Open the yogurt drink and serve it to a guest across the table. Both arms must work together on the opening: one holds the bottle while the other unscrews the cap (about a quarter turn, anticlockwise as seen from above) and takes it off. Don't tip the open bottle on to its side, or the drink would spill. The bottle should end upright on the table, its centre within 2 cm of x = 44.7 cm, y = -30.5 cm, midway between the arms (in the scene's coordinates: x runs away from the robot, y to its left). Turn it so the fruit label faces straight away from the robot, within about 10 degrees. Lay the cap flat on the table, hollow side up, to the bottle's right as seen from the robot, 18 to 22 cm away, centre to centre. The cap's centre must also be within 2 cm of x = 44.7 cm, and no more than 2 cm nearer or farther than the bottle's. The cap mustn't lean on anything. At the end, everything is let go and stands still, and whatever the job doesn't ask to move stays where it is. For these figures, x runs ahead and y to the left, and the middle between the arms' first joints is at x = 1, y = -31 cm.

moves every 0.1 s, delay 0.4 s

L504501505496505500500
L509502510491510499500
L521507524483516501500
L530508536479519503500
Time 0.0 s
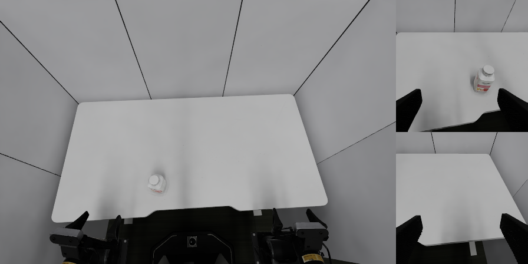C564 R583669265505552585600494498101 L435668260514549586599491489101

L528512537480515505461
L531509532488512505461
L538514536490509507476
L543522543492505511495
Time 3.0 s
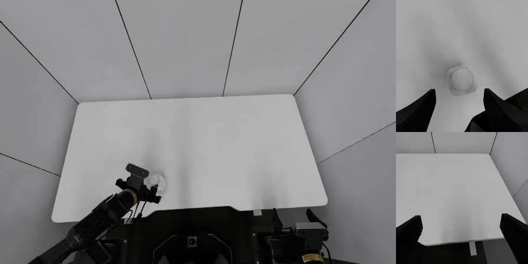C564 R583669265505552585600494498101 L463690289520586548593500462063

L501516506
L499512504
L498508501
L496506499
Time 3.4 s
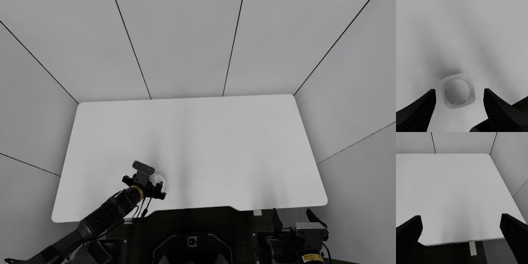C564 R583669265505552585600494498101 L466695293520585548592500462063

L496505498499500501460
L496505498499500501460
L495505498499500501467
L495505497498499501479
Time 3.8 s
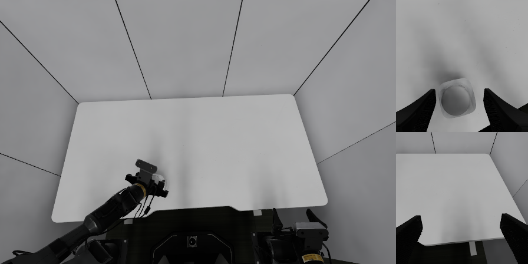C564 R583669265505552585600494498101 L467697295520585548592500462063

L496505497498499501479
L496505497498500501479
R500498504502499499500 L496503496
R501495508504497498500 L496500496
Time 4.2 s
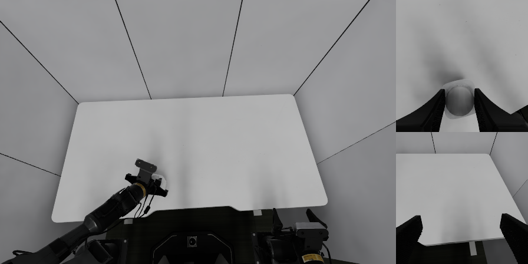C564 R583669265505552585600494498101 L467697296520585549593500462037

R501489521508494494500 L495496496499504501490
R500483532512492491500 L494491496499509501490
R493479547513489487500 L494490496498519501490
R493484536510492490500 L496490498499519500490
R488484543510490488500 L499489499501525499490
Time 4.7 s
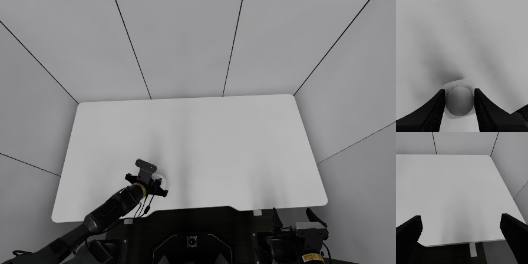C564 R583669266504550587600493500101 L467697295521585548592500461037

R491489530507493491500 L502489499502520498490
R478491540507488489500 L502489500502529497490
R466492550506483486500 L501490500501536497490
R451498557505478484500 L501492500501546497490
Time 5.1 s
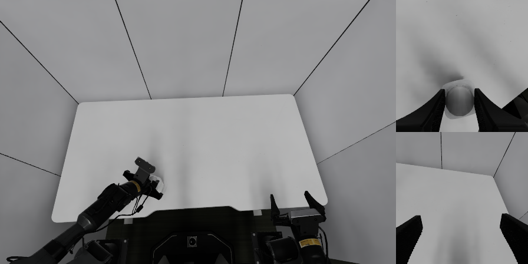C564 R581664278499539592598483508101 L465697294527587541583500445037

R442502556504475484500 L502494498501550497490
R435509548502473488500 L502494497501549496490
R431513542501472491500 L502494496500547496490
R428517534500471495500 L502497495499536497490
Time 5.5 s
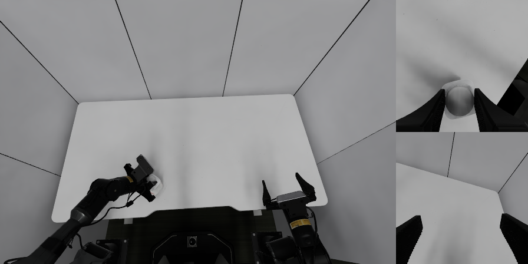C564 R573662291491535593593470520101 L464695294539587530561500421037

R427521529498470497500 L502500494499527497490
R426526521496469499500 L502504494499514497490
R425529515494469501500 L502507495499507498490
R425534507491468502500 L502506496499502498490
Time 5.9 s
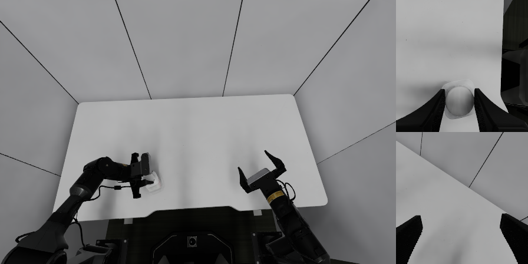C564 R553667306469538587578458546101 L463695296550587506513500401037

R426536502490469503500 L503506496498500498490
R428539495488469505500 L502506496498500498490
R430542490488469506500 L501506495497500498490
R433543484486468507500 L501506495497500498490
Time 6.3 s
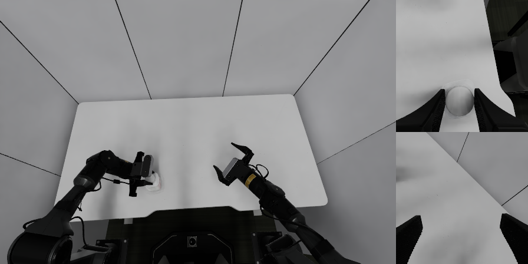C564 R529678313444545570558460571101 L464697295550586498495500400037

R435544479485468508500 L501506495497500499490
R440542474485469509500 L501505494
R444541471485469509500 L501505494
R455534473487473508500 L501505494
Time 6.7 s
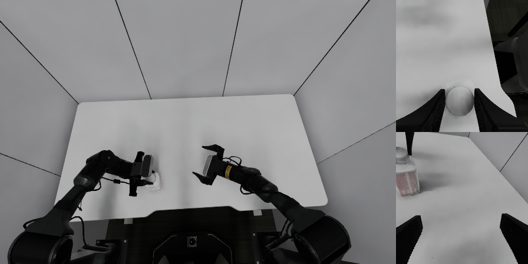C564 R506693312424551540531474591101 L464697295551586498495501400037

R463528474489477507500 L501505494
R476518480492484505500 L501505494
R483511485495488504500 L500505494
R491504491497493503500 L500505495
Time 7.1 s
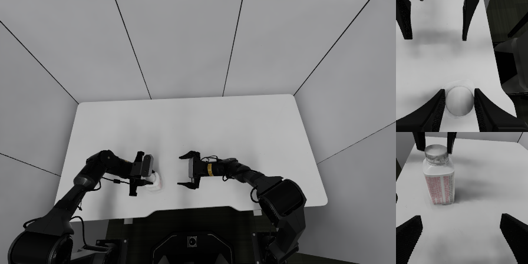C564 R487708304412548504500492600101 L464697296552586498495501400037

R495501494498496502500 L500505495
R498499495 L500505496
R498499496 L500504496
R498499496 L500505495
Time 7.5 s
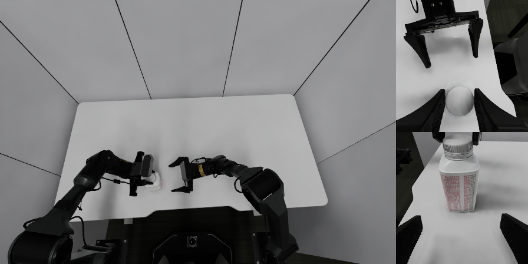C564 R479715299411544485483500599101 L464697295552585498495501400037

R498499496 L500505495
R498499496 L500504496
R498499496 L499504495
R499499497 L499505495
L499505496
L499504496
L500504496
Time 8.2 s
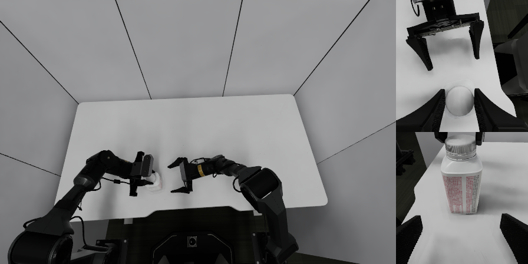C564 R479716298411543483481501598101 L464697295552585498495501400037

L500504496
R496501500500500501500 L499505496
R493503500500499502500 L500505496
R485506499500499505500 L500504497
R478507499499499507500 L500504497
R472508498499499509500 L500504497
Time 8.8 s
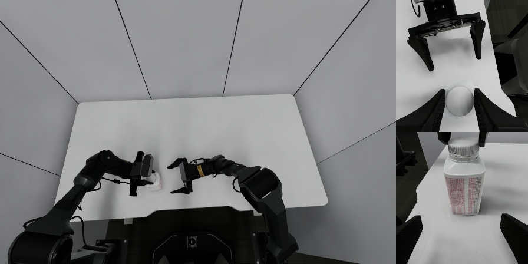C564 R479715297411542481480502598101 L464697295552585498495501400037

R470508498499499510500 L500504498
R470508499499499510500 L500504498
R471508499499499510500 L500504498
R478505500500500508500 L500504498
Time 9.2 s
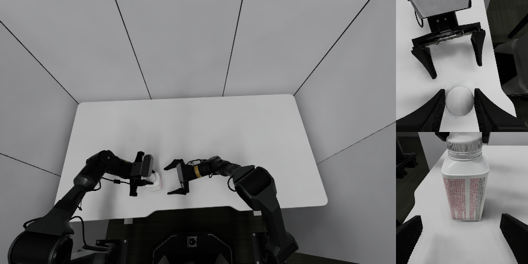C564 R474718296410538479478503598101 L464697295552585498495501400037

R484503500500500506500 L500504498
R491500501500500504460 L500504498
R495498502501501502460 L500504498
R498498502501501501460 L500504498
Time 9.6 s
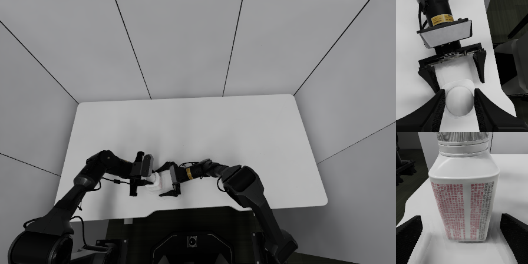C564 R464722295407528476476503597101 L464697295552585498495501400037

R499498502501501501464 L499504498
R499497500501500501469 L499504498
R499497500501500501469 L499504498
R499498500501500501469 L499504498
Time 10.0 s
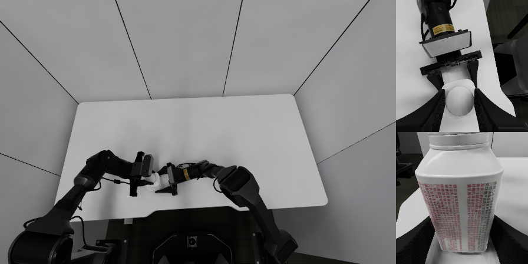C564 R461723295406525476476503597065 L464697295553585497495500400037

R499498500 L499504498499497500490
R499497500 L499504499499494500490
R499497500 L499504499499485500490
R499497500 L499504500499477501490
R499497500 L499504502498466501490
R499498501 L498504503498459500490
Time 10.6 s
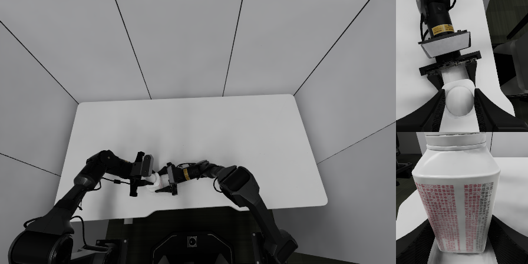C564 R461723295406525476476503597063 L464697295553585497495500400037

R499498501 L497504504498456500490
R499498501 L497504503497455499490
R499498501 L496503502498455499490
R499498500 L495503502498456499490
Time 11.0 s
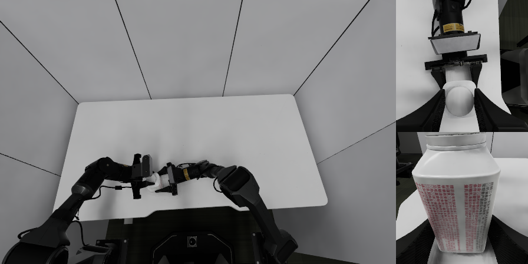C564 R461723295406525476476502597063 L465697295552585510517501402037

R499498500 L495503501498458499490
R499498500 L496503500498469499490
L495504499498471500490
R499498500 L495504499498477499490
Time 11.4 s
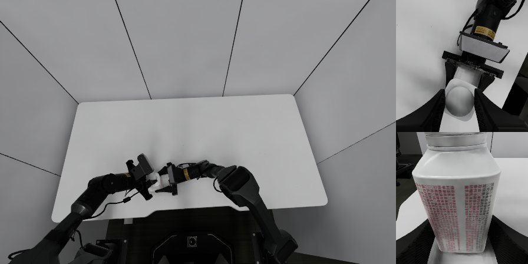C564 R461723295406525476476503597063 L464697297541585533561501421037

L495504499498470499490
L494504498498467499490
L494504498499471499490
L493503499499472500490
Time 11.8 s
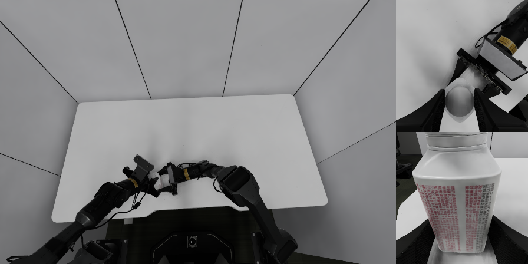C564 R461723295406525476476503597063 L464697297528585545584501446037

L493503499498472500490
L493502499498475500490
L494502499499481500490
L495498498499488500490
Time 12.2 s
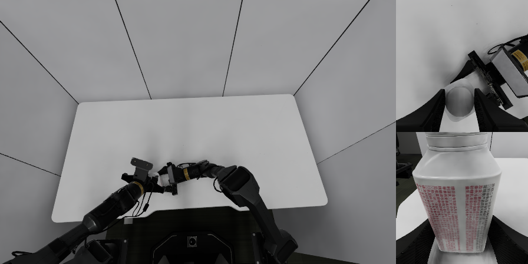C564 R461723295406525477476502597063 L463697298515584552596500472037

L495495498499492500490
L496488498498495501490
L497481499499497500490
L498478500500498500482
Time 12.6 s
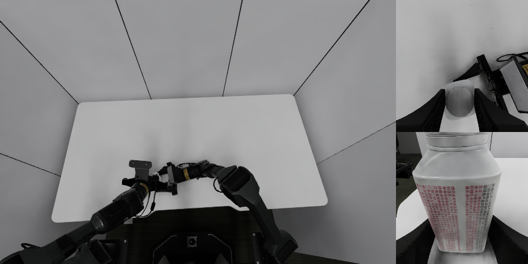C564 R461723295406525477476502597063 L463697298504584553600500493037

L504477501501500497500
L506479502502500496500
L505482502503500496500
L504485503503499496500
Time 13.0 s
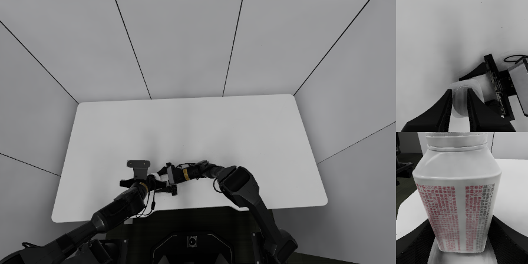C564 R461723294406525476476501597063 L460696297497586550600504499017

L502486503503499497500
L502486503503499497500
L502487503503499497500
L502487503503499497500
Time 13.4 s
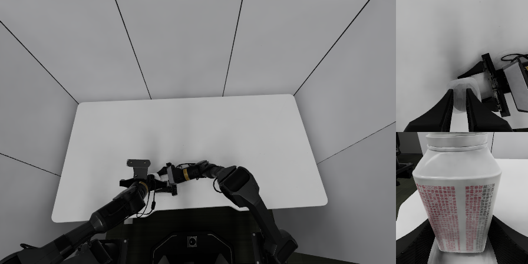C564 R461723294406525476476502597063 L461694296498587549600503498015

L502487503503499497500
L502487503503500498500
L502487503503500498500
L502487503503499497500
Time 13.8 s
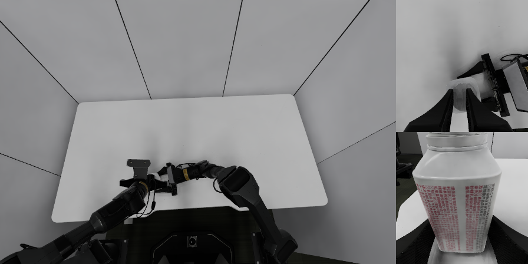C564 R461723294406525476476502597063 L461694296498587549600503498015

L502487503503499497500
L501487503503499497500
L502487503503499498500
L502487503503499497500
L501487503503499497500
L501487504503499498500
L501487503503499497500
L501487503503499497500
L501487503503499498500
L501487504503499497500
L501487503503499497500
L501487503503499498500
L501487503503499497500
L501487503503499497500
L501487504503499498500
L501487504503499497500
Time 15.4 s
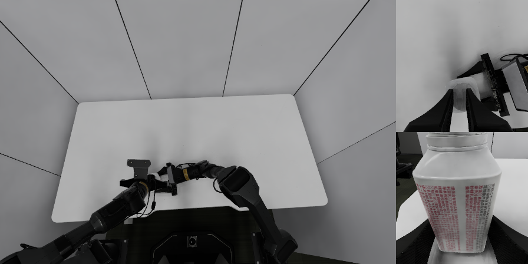C564 R461723294406525476476502597063 L461694296499587549600503498015

L501487503503499497500
L501487503503499497500
L501487503503499497500
L501487503503499497500
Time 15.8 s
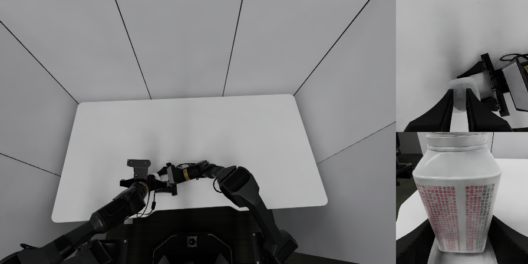C564 R461723294406525476476502597063 L461694296499587549600503498015

L501487503503499497500
L501487504503499497500
L501487503503499497500
L501489503503499498500
L500491503
L500491503
L500491503
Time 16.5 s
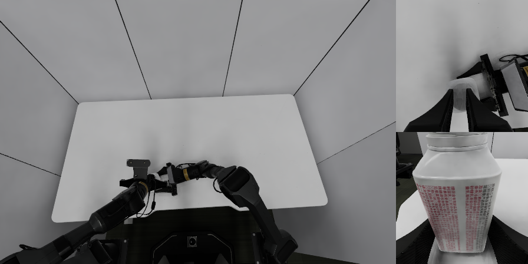C564 R461723294406525476476502597063 L462693296499587550600502498015

L500491502
L500490502502499499540
L500489503502499499540
L500488503502504499533
L501488502502509499514
L501489502502520498500
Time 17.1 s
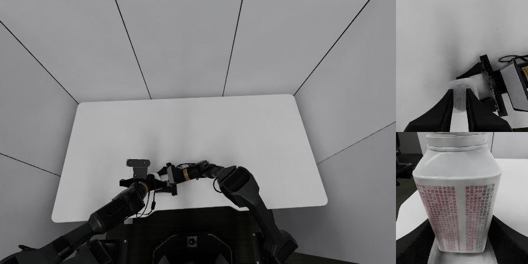C564 R461723294406525476476502597063 L462693296499587550600502498022

L501491503502528497500
L501494502502534498500
L502497500502536498500
L503499500502537498500
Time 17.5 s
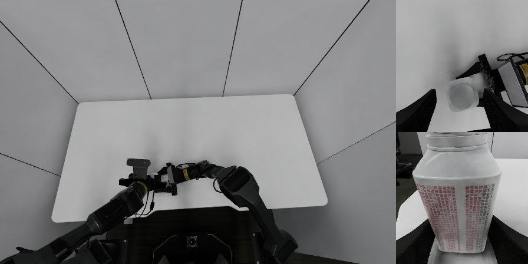C564 R461723294406525476476502597063 L462691296502587550600502491061

L504501500502537498500
L504503499503530498500
L504506499502523499500
L503509497501512499500
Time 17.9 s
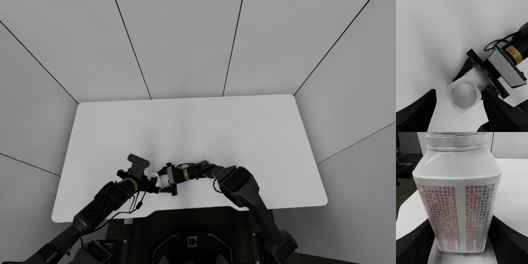C564 R461723294406525476476502597063 L461691297521587544590500456062

L502509497500505500500
L501507498
L500504500
hold
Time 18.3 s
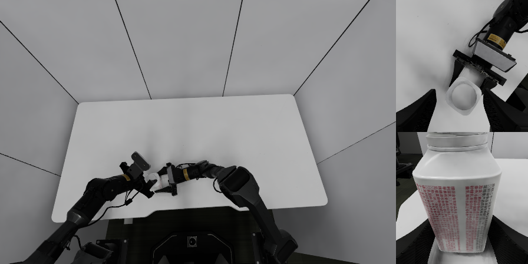C564 R461723294406525476476502597063 L462693297536586537571500430062

hold
hold
L502499501
hold
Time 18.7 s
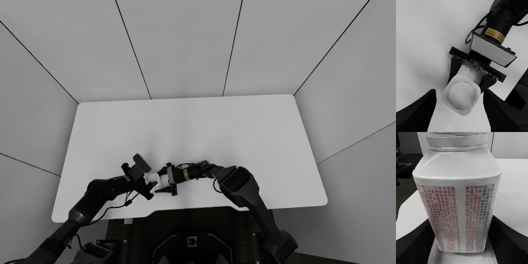C564 R461723294406525476476502597063 L462695296537586535570499428062

hold
hold
hold
L500501500
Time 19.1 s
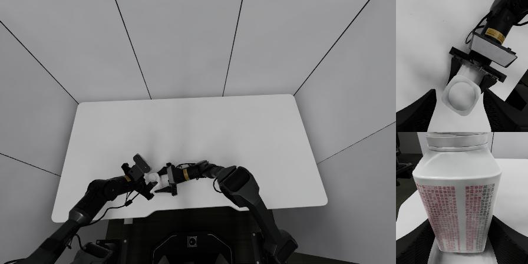C564 R461723294406525476476502597063 L463695296537586535570500428062

hold
L500504499
L500506499
L500508499
L500508498
L500506499
L500504499
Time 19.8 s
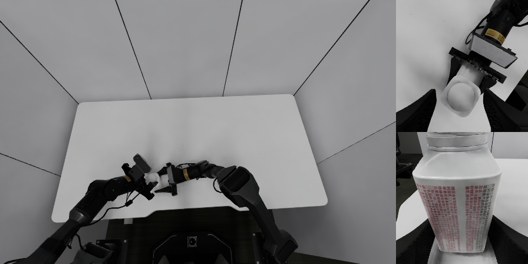C564 R461723294406525476476502597063 L463696296537586536570499429062

L500502500
hold
L500500500500501500460
L500500499500501500460
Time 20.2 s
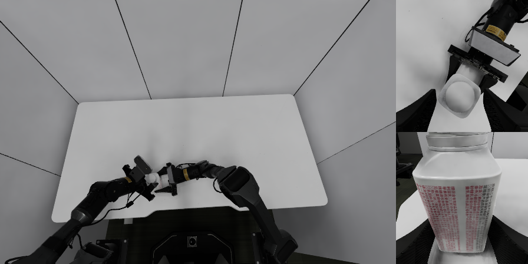C564 R461723294406525476476502597063 L463698295537586536570499429062

L500500499500501500467
L499500500500500500478
L499500500500500500478
L499500500500500500478
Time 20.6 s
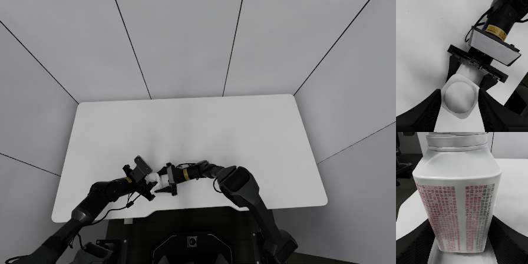C564 R461723294406525476476502597063 L463699295537586536570499428043

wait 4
L499500500499495500490
L499500500499490500490
L499500500500479500490
L499500499500471500490
L498501498499468500490
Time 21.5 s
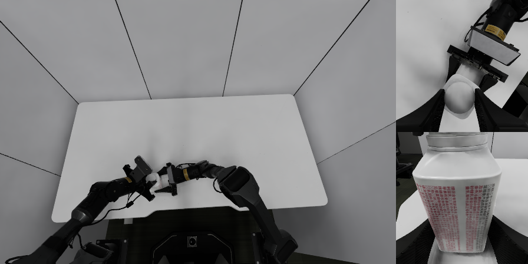C564 R461723294406525476476502597063 L463699295538586536570499428038

L498501498500474500490
L497501499500472500490
L497501498500469501490
L497501499499464501490
